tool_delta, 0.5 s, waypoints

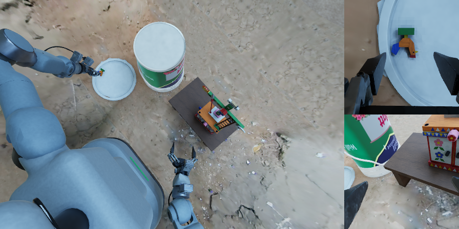R 57 892 -21, 9 45 89, 95 24 -22, 100. L -508 1138 456, 18 95 27, 85 -1 -53, 60. Camera 1205, 0 99 14, 100 0 0

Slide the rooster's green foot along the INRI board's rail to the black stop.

R500500500500500500501 L518496560500500502475
